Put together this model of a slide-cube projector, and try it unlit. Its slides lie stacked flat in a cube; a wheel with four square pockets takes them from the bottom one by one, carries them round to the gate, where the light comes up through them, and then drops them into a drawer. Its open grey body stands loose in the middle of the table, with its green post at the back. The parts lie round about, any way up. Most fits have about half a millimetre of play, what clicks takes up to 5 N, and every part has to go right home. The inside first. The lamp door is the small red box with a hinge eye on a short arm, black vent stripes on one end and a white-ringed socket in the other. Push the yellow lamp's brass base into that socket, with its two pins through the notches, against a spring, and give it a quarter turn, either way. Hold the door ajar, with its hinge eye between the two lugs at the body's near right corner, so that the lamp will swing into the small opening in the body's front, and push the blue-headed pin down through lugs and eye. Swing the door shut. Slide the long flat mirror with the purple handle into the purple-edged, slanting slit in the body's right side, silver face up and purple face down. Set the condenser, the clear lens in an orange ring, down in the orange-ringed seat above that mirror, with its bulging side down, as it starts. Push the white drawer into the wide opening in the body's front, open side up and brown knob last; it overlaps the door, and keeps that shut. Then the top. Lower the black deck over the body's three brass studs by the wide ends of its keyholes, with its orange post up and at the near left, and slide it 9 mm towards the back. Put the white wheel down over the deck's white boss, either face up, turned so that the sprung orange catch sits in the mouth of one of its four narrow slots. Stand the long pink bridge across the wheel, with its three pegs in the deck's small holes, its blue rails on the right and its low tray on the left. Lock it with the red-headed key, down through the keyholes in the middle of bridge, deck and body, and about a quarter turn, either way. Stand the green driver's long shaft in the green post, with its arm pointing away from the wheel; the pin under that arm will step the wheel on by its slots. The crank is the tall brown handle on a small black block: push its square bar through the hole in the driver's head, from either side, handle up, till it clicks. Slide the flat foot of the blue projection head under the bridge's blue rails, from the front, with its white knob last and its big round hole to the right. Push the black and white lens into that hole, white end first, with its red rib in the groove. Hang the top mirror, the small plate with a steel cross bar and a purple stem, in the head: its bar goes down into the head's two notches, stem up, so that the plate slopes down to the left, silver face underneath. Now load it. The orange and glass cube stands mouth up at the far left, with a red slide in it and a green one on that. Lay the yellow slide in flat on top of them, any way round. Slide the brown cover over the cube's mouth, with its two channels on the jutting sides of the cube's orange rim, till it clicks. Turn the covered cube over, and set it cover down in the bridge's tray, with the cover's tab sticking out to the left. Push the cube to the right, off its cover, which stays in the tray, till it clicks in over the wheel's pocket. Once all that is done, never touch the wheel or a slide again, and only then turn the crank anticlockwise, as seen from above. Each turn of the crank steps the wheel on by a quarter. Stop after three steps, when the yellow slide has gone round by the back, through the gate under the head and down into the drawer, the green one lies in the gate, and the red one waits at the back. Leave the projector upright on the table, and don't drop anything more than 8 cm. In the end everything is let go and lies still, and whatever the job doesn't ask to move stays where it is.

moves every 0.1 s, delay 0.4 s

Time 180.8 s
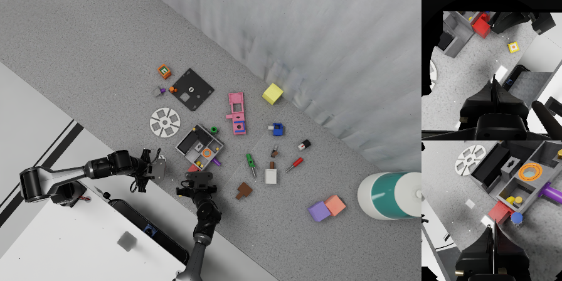C581 R487871277469577556594532508000 L459857279536593497491500400000

hold
hold
R502498497
R504496493
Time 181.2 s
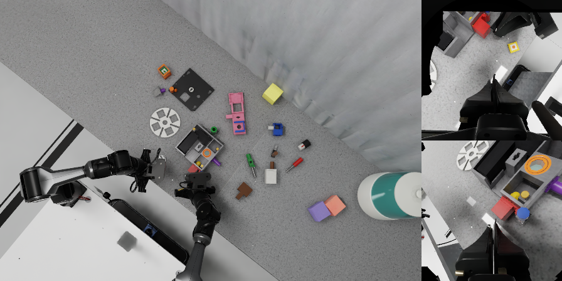C581 R486871276468577555594532510000 L459857279536593497491500400000

R508492487
R511489483
R508491487
R505495492
R502498497
R503499498
R502499499
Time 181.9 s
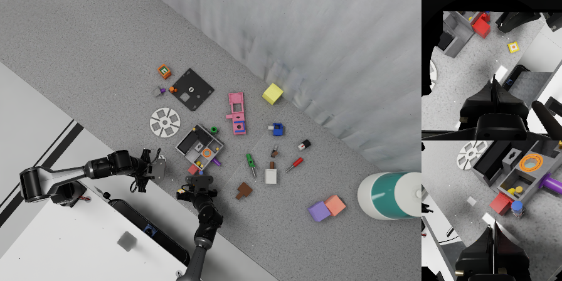C581 R488869272468577555594533509000 L459857279536593497491500400000

R502499499
R502499499
hold
hold
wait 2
